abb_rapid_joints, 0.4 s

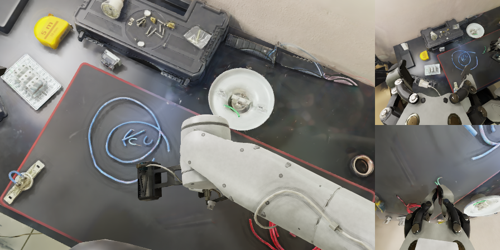R joints 7 -87 -24 -84 -16 -33 63, 346 44 47, 0 0 -100, 87 49 0, 3. L joints 101 -53 -145 -120 11 -33 -80, 355 449 288, 76 -31 -57, -38 -92 -1, 121. Camera 197 6 955, 25 12 -96, 43 -90 0
T_ROB_R: MoveAbsJ [6.9,-87.0,-24.3,-84.4,-16.1,-32.7,63.2], vmax, fine, tool0;
T_ROB_R: g_MoveTo 2.6;
T_ROB_L: MoveAbsJ [101.1,-53.2,-145.3,-120.1,10.6,-32.5,-80.1], vmax, fine, tool0;
T_ROB_L: g_MoveTo 120.6;

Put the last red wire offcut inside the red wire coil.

T_ROB_R: MoveAbsJ [8.3,-81.8,-24.9,-89.5,-18.0,-33.5,62.2], vmax, fine, tool0;
T_ROB_R: g_MoveTo 0.0;
